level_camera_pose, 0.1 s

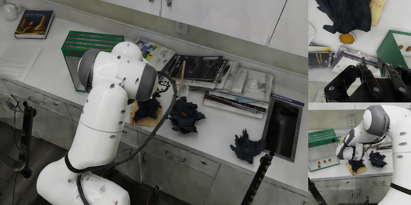R -86 1090 946, 0 83 56, -100 2 -2, 35. Camera 1227, 0 80 60, 100 0 0
R479772486500583556400502498035

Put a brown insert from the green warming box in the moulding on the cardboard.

R459773477498591542400500494035
